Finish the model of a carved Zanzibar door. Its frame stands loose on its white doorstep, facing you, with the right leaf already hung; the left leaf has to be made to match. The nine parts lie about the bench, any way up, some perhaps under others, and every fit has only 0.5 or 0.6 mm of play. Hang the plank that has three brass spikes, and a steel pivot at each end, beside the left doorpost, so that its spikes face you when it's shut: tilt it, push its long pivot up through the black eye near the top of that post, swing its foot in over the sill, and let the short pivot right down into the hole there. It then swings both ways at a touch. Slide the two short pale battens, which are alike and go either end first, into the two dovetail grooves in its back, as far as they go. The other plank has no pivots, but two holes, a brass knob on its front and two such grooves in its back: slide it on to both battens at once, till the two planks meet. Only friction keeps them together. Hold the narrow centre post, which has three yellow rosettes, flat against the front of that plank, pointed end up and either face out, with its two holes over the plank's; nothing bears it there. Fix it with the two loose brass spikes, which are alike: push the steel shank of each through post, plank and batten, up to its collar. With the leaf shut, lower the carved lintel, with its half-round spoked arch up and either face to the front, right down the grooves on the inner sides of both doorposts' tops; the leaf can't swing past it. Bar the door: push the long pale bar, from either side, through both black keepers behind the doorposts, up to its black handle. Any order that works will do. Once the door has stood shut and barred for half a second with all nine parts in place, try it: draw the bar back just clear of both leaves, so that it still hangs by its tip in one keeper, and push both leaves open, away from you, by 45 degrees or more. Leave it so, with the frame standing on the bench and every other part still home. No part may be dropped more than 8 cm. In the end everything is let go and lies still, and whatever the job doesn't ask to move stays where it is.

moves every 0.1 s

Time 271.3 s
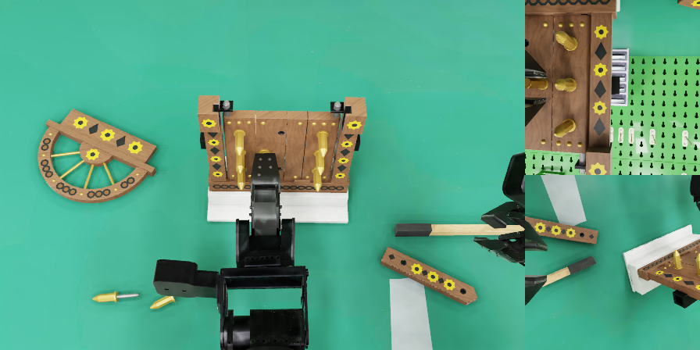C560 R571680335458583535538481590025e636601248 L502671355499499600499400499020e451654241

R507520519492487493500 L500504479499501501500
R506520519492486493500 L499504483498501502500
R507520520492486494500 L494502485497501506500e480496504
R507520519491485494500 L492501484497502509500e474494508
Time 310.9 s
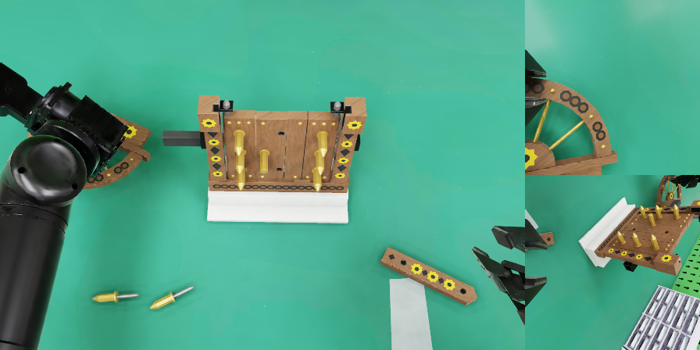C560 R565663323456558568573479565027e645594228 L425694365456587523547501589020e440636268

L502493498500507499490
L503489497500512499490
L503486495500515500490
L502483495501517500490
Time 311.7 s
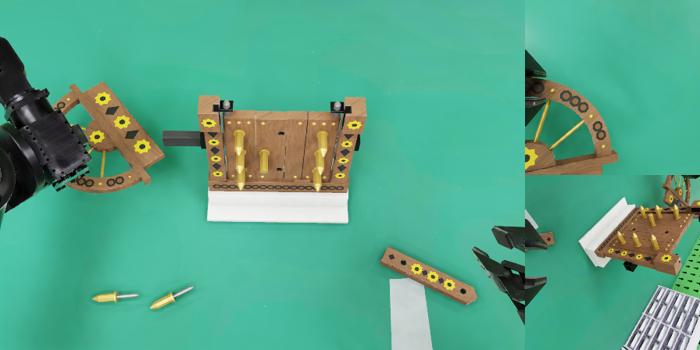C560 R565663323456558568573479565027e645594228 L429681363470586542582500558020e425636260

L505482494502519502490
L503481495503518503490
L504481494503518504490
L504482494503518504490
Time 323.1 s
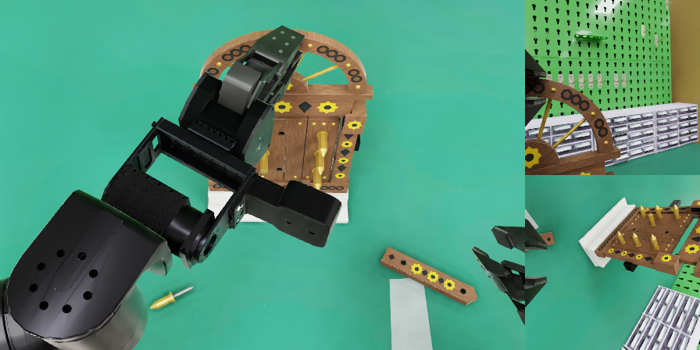C560 R565663323456558568573479565027e645594228 L508616357551501586495600501020e408613265

L497498505
L499498504
L500498504
L500498502
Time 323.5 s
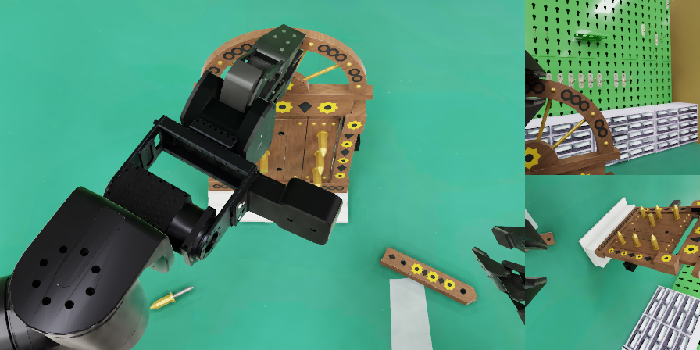C560 R565663323456558568573479565027e645594228 L508616358551502586495600501020e408613265

L500498500
L499498499
L498498498
L497499499
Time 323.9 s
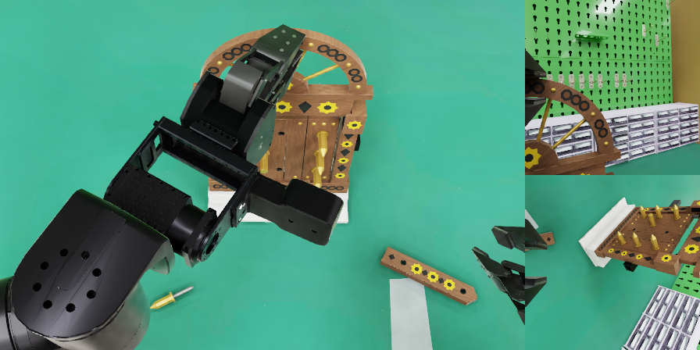C560 R565663323456558568573479565027e645594228 L508616358551501586495600501020e408614265

L496499500
L496499502
L496499504
L497500504
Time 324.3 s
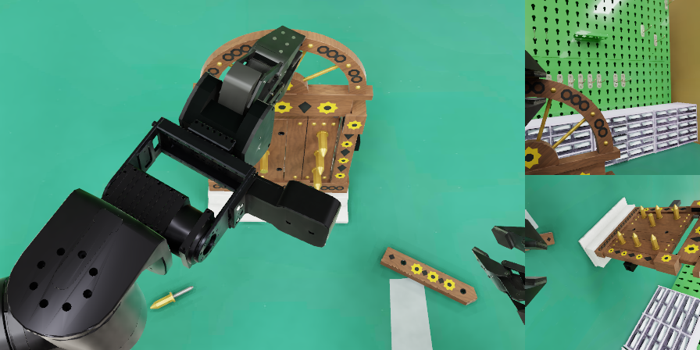C560 R565663323456558568573479565027e645594228 L508616358552501586495600501020e408613265

L498501503
L498501503
L498502502
L498501502
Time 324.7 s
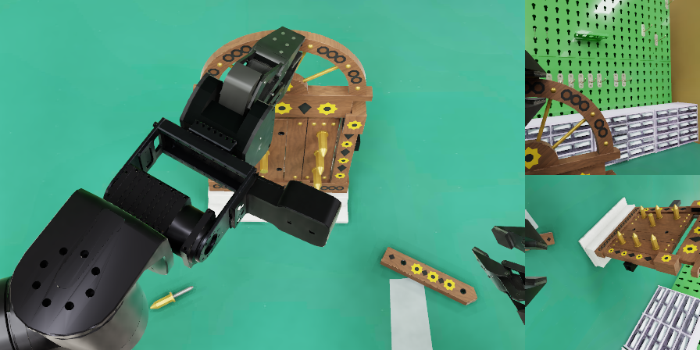C560 R565663323456558568573479565027e645594228 L508617358551501586495600501020e408614265

L498500502
L498499501
L498499501
L498499501
L498499501
L498499501
L499499501
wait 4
L499500501
L499502501
L499504501
L499505501
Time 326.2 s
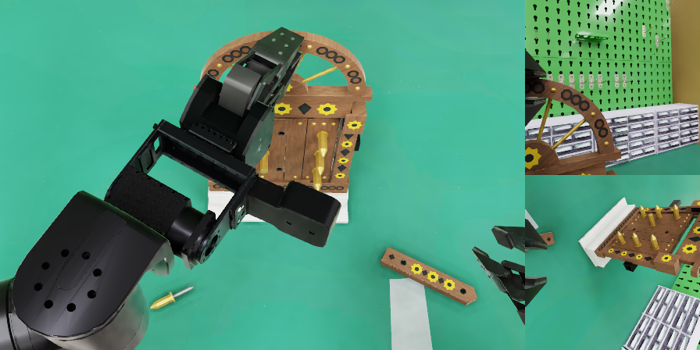C560 R565663323456558568573479565027e645594228 L508617358551500586496600502020e408614265

L499507501
L500510500498500501490
L500511500
L500512500
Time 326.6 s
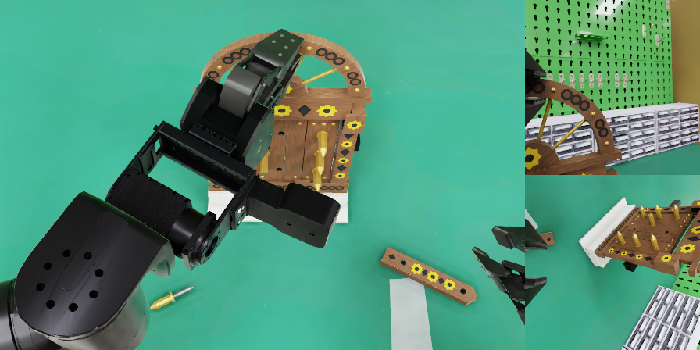C560 R565663323456558568573479565027e645594228 L508618358551501586496600502020e409615265

L499513500
L499513500
L500513500
L500512500
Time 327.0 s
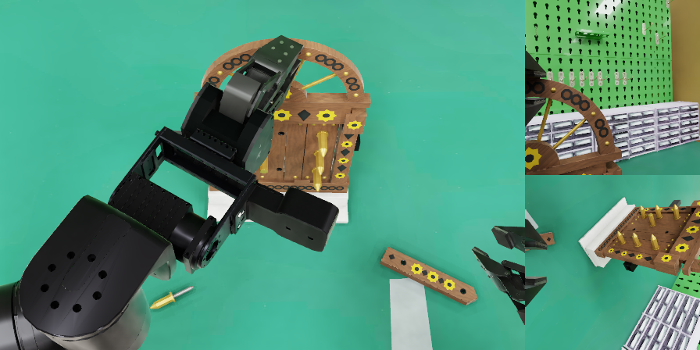C560 R565663323456558568573479565027e645594228 L508620358551501586496600502020e409615265

L499511499
L499509499
L500508500
L500507500
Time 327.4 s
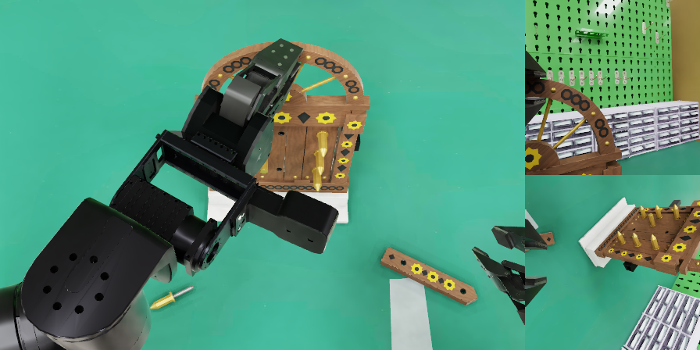C560 R565663323456558568573479565027e645594228 L508621358551501586496600502020e409616265

L499507500
L499506499
L500506499
L499506500
L499505500
L499504500
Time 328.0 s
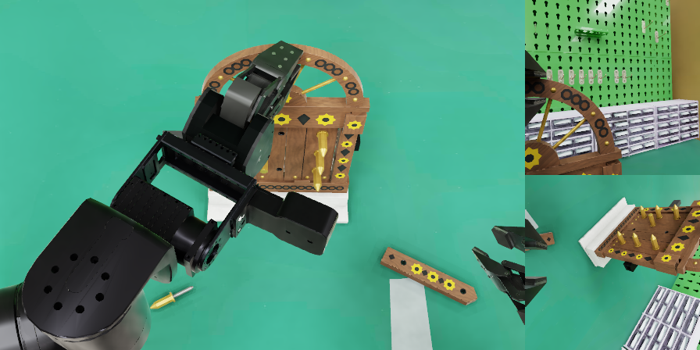C560 R565663323456558568573479565027e645594228 L508622358551501586495600501020e409616264

L499503500
L499503500
L499503500
L499503500
L499503500
L499503500
L499503500
L499503500
L499503500
L499503500
L500503500
L500502500
L500501499
hold
hold
L500501499
hold
L501502499
L501503499
L500504499
L500503499
L501503499
L501503499
L500503499
L500502499
L501502499
L501502500
L500502500
L500502499
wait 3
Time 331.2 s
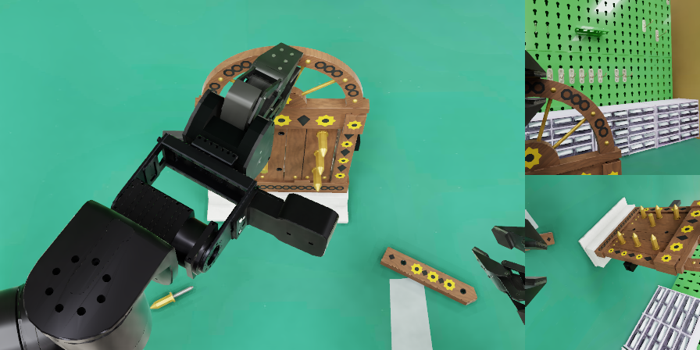C560 R565663323456558568573479565027e645594228 L508623358551502586495600501020e409616264

R499502501498502502511 L500500500
R499503501496504504511 L499499500
R498504503493507506508 L499499500500500500516
R497505504491509508500 L500499500500500500516
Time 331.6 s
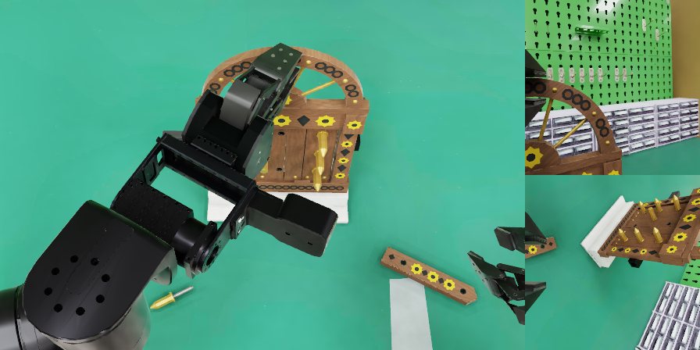C560 R564665323457561567579490560038e644596230 L507623358550502586495600500026e409616264

R495505505490510509500 L498499496500500500513
R495506505489510509500 L499496491
R495506506489511509500 L496495484
R496506506489512509500 L494494480
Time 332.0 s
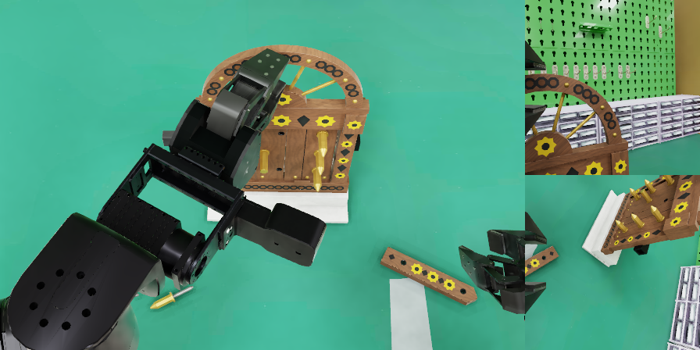C560 R563668324459566563588510547038e643600233 L504624355549504587494600499034e406615262

R495506505489511509500 L495496481
R495506505489512509500 L496498485499502499500
R495506505489512509500 L492505485495502498494
R495506505490512509500 L488509484492503498494
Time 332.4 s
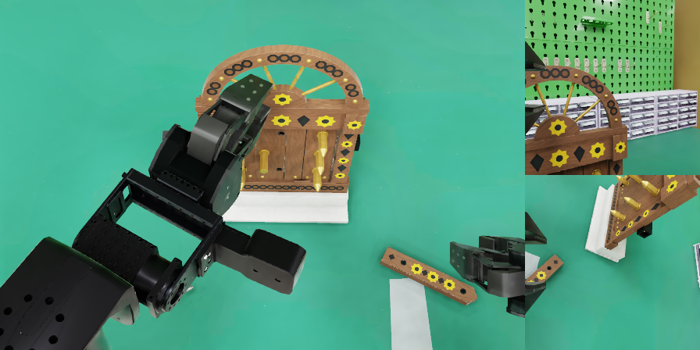C560 R561671325461572558592529527038e641604236 L500628349551509586495600493031e401613256

R496506506490513508500 L484514486489503498500
R495507505490513508500 L482517488486503497500
R496504503494508505500 L489508493492503498500
R496505502494508504500 L489508494492502498500
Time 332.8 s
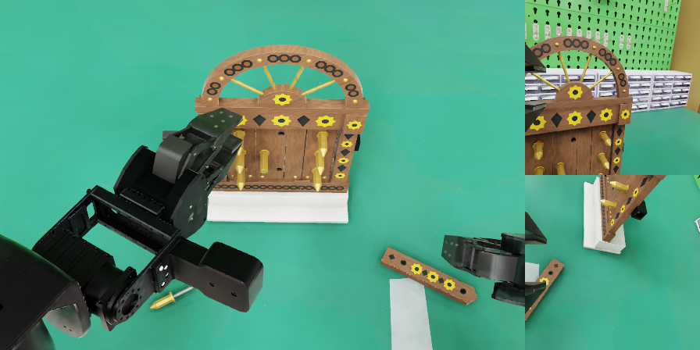C560 R560673327463575555592539508038e639607238 L493636345553523581497597475029e394609250

R496506503491511506500 L486517491487502497500
R495505502493507505500 L488510495492502498500
R497505503494508505500 L488510495491502499500
R496506503491512506500 L485517492486502498500
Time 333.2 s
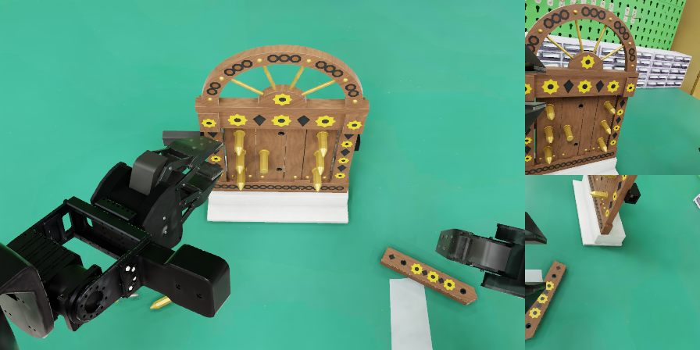C560 R559674328464578551589545494038e637610239 L487643341555534576498592460029e391606246

R496505502494509504500 L488509496492501499500
R495505503494508504500 L488510497492501499500
R496507502491512506500 L487518492487501498500
R496505502494508505500 L487511497492500499500
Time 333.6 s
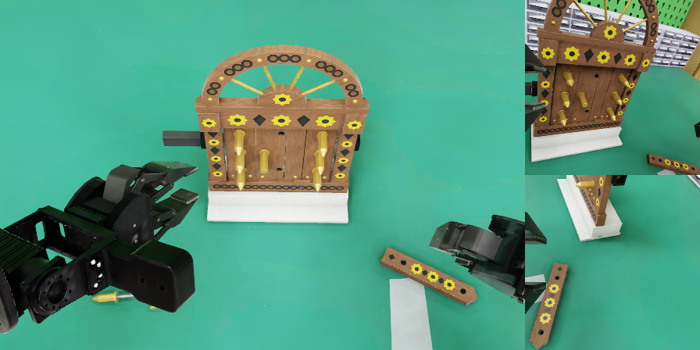C560 R557677329466581547583550474038e635614241 L479653338556548567499582442029e389602242

R496505501494508504500e493513500 L489510496491501499500
R496506503491513505500e491517501 L486517493486501498500
R495505501494509505500 L488511498492500499500
R495506501494509504500 L488511497492500499500
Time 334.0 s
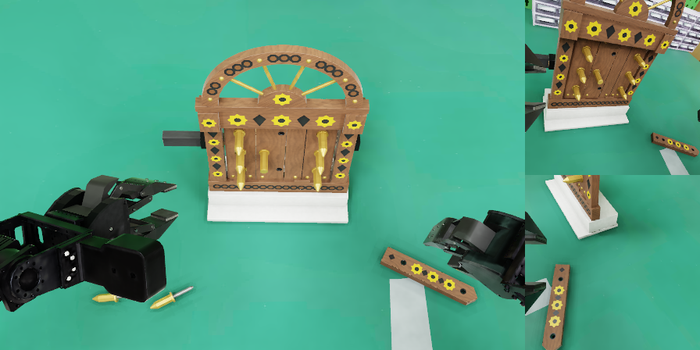C560 R556679330468584544575551458038e632618241 L473660335557558558500571429029e388601240

R496507502491513505500 L486518492487501499500
R494505501494508504500 L488512497491500500500
R496505502494509504500 L489512497491500500500
R497507503492513505500 L486518493487500499500
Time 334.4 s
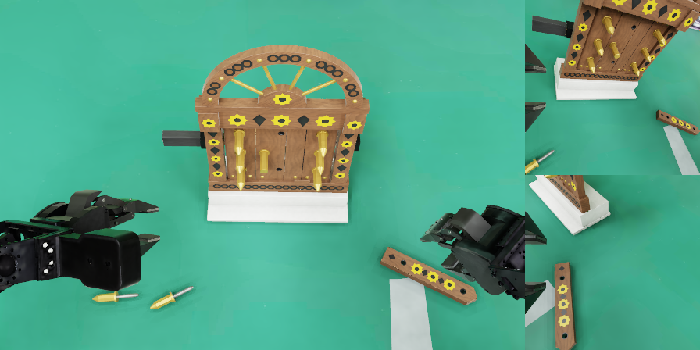C560 R556681331470587540564549441038e629622243 L467669332556568547501556417029e387600240

R495505501494509503500 L490512498492499499500
R495505501494509503500 L490514497491500500500
R495506502492513504500 L487520493486500500500
R495505501494509503500 L490513498491499500500
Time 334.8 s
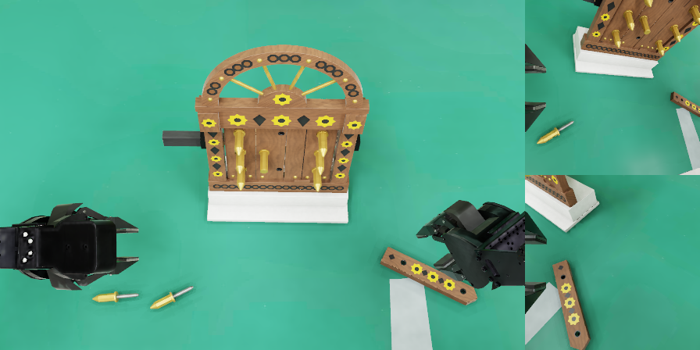C560 R554683331472589536552545428038e625626244 L460677329555576535502540409029e388601241

R494505501494510504500 L491512498491500500500
R496507502492514504500 L487519494487500500500
R494505501494509503500 L490513498492499500500
R494505501494509503500 L491513498491499500500
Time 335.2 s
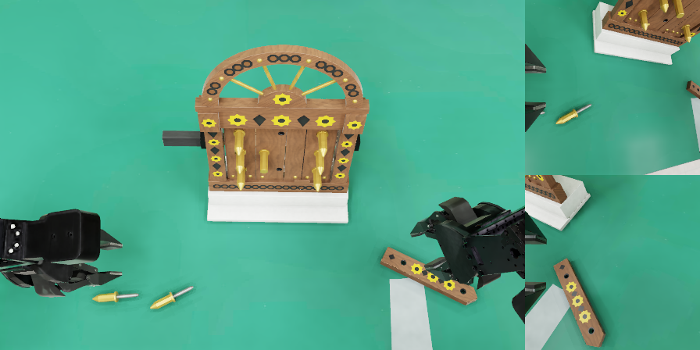C560 R553685332474591532540541418038e622630246 L454683327554581525503527404029e389603242

R496506502492514503500 L487520494486499501500e507513507
R495504502495510503500 L490514499491499501500e506511505
R494503503495510503500 L492512500493499501500
R496505504493514503500 L490514498491500501500
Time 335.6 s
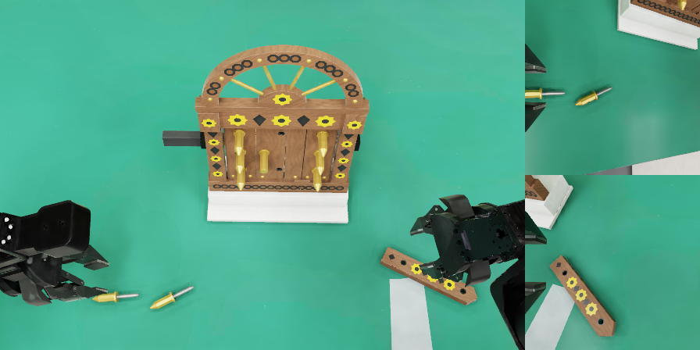C560 R552687333476593527522533408038e616634248 L447692323552585509504508400029e391607245

R494503502495509502500 L493510500494500500500
R494504502495510502500 L498506501497500500500
R496506503493515502500 L498505501496500500500
R492507503492516503500 L500503502
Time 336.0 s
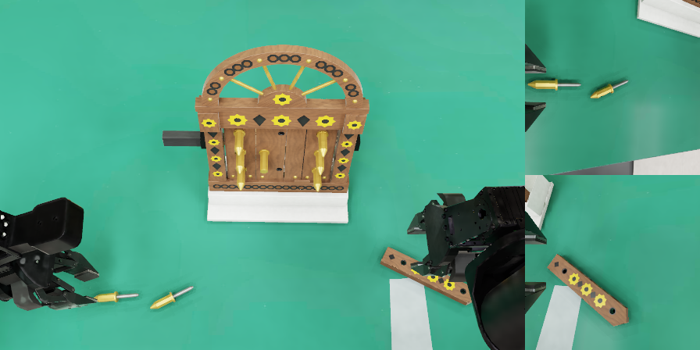C560 R551690333478595523503524403038e609637251 L444696322551586502506499400029e393609247

R492506504492516503500e482500519 L503499504
R493507504491517502500e483496521 L506497503
R494505506492517500500 L506496503
R492505505493516501500 L506496503
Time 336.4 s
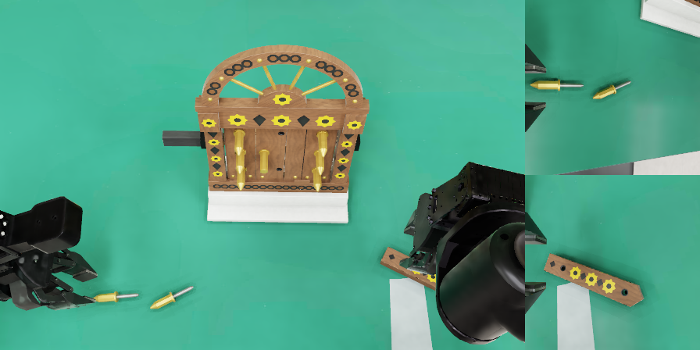C560 R550693335481597516478512403038e602637258 L444696322551586502506499400029e393609247

R492505504494514501500 L506496503
R495503502495510501500e489494514 L505497503
R495503503495510500500e490492515 L503498502
R498503505495513499500 L501499501
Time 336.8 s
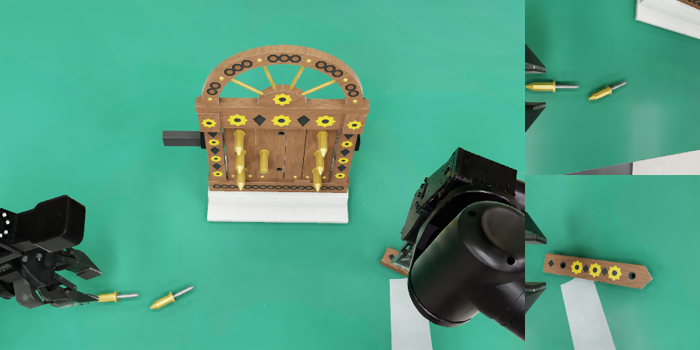C560 R548695336484598511461504408038e596636263 L445696322551586502505499400029e393609247

R495502503497508500500
R495501501498505501500
R497502501498506500500
R497501501498504500500e496495507
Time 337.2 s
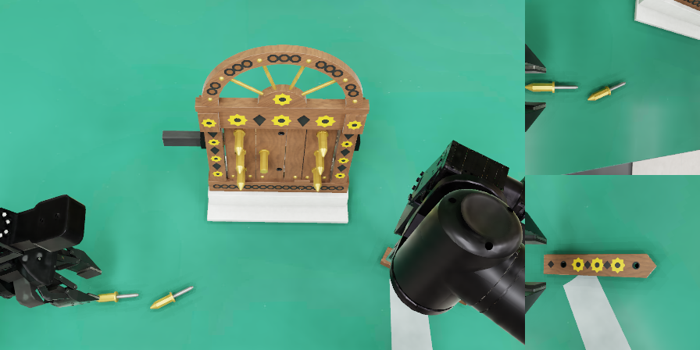C560 R547696336484598509452501412038e592635266 L445696322551586502505500400029e393609247

R497499501e500495505
R501498502
hold
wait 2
R501504500 L501503500
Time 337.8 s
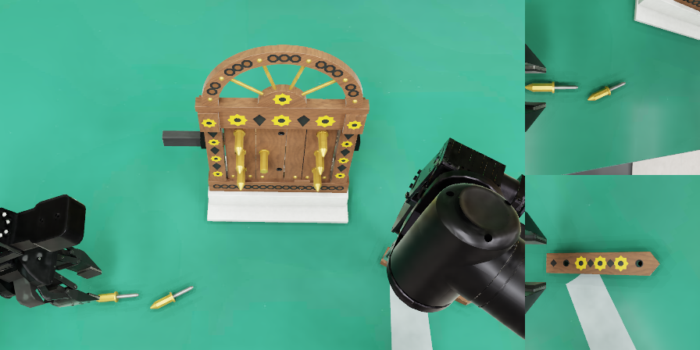C560 R547696336484598509452501412038e592634267 L445696322551586503505500400029e393609247

R501507500 L501507500
R500512500 L502512500
R497515499 L502515499
R497517498 L503516498
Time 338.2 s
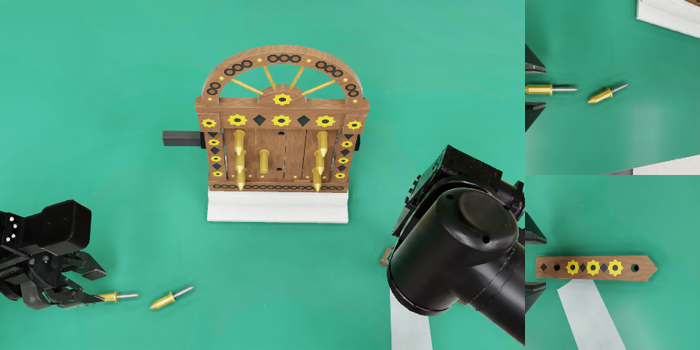C560 R548700337485598510452501412038e591636265 L446700323551586503505500400029e395611248

R497518498500500501500 L502517497500500501500
R497515498 L502515498
R496512497 L501512498
R497508499 L501508499
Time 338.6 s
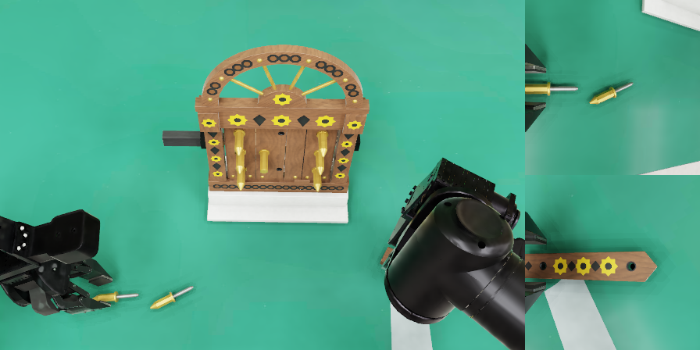C560 R548705337485598510452502413038e589638264 L447704323551586503505501400029e396613249

R497506499 L500507498
R497503499500500500462 L500504498499500500472
R497502499500499501462 L499503499499500501471
R497501499500499501474 L500502499499500501483
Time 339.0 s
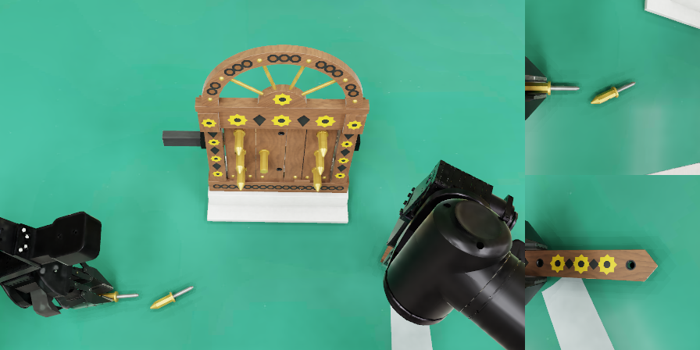C560 R547706337485598510452502412025e589638263 L447705323551586503505501400010e396614249

R498501499500500500476 L500502499500500500491
R499501499500500500476 L500502498500500500491
R498501499500500500476 L499502498499500500491
R498496499 L499497499
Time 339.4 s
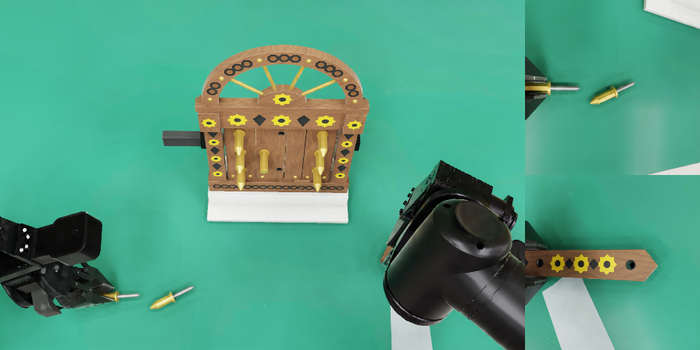C560 R547706337485598510452502412025e589638263 L447705322551586503505500400010e396613249

R499492499 L499493499
R500481500 L500482500
R502473502 L502472501
R501474504 L502472503
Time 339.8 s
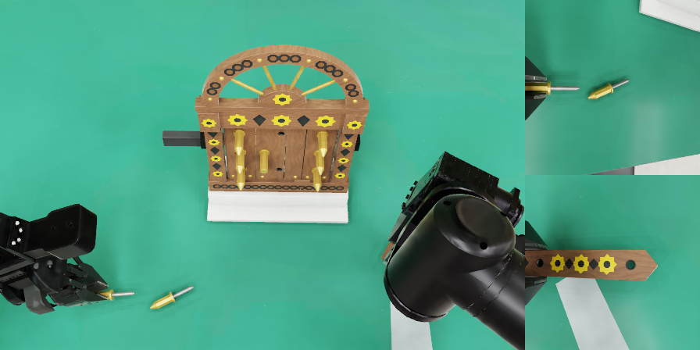C560 R547699336484598510452501412025e591636265 L447699322550587502505499400010e394611248

R501479504 L502478503
R501488502 L501488502
R501494502 L501494502
R501498501 L502497502
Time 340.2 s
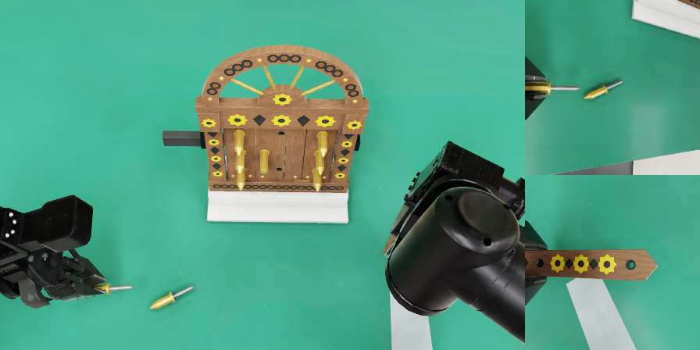C560 R547696336485598510452501412025e592635266 L447695322550586502505500400010e393609247

R501498501 L502497502
R501498501 L501498501
R501498501
R501499501
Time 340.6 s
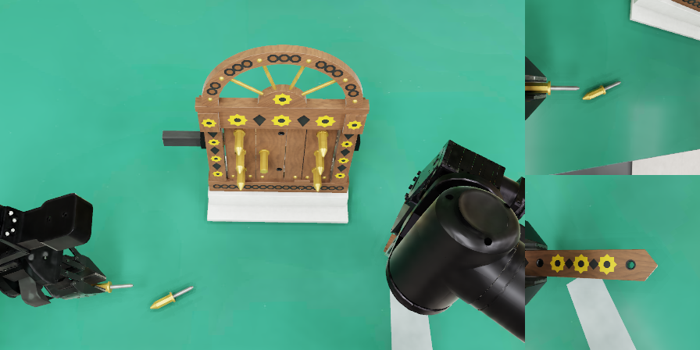C560 R547695336485598510452502412025e592635266 L447695322551586502505500400010e393609247

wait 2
R500499501502497500490
R499499500504495500490
R497500499507491499490
R495501498509488498490
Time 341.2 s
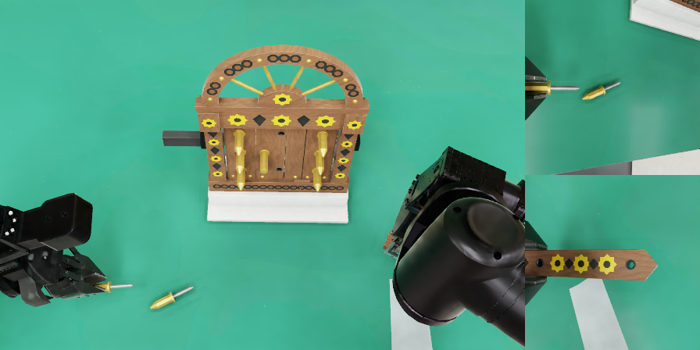C560 R546694337484597517460509409025e595635264 L447694322551586502505500400010e393609247

R495501497511486497490
R495501495511485496490
R495502495511485496490
R495501496511486495490
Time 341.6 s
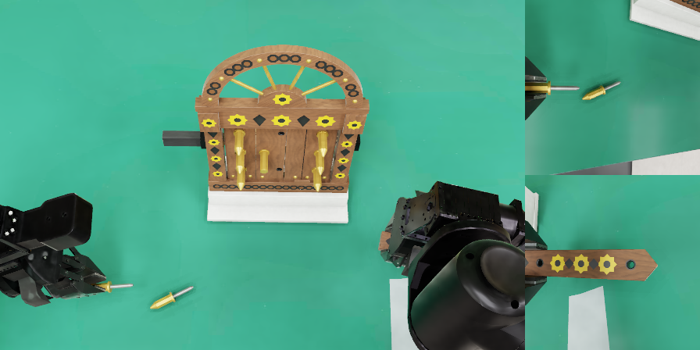C560 R544693337485594530481527406025e601637259 L447694322551586502505500400010e393609247

R495501495511486495490
R494501495511485494490
R495502495511486493490
R495501496511486493490
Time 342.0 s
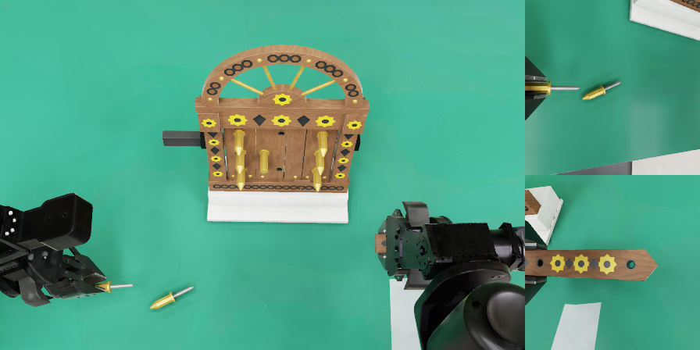C560 R542692336486589544503544410025e606637255 L447694322551586502505500400010e393609247

R494501495511486493490
R495501496511487492490
R494502495511487491490
R494501496511487491490
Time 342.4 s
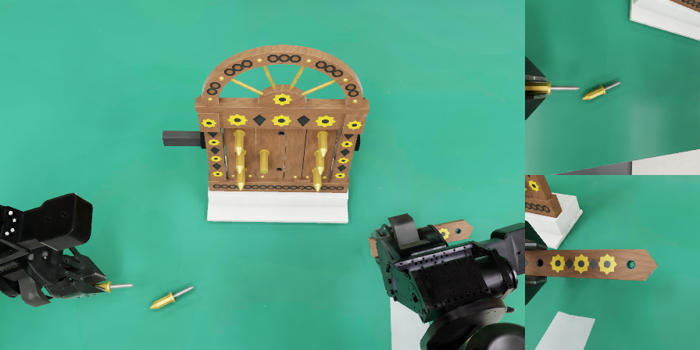C560 R540692336487582556525557422025e610635253 L447694322551586502505500400010e393608247

R494500497511488490490
R494499497511488490490
R493500497510488489490 L504497501499497501491
R495500497510489489490e501501497 L508495503499494501491
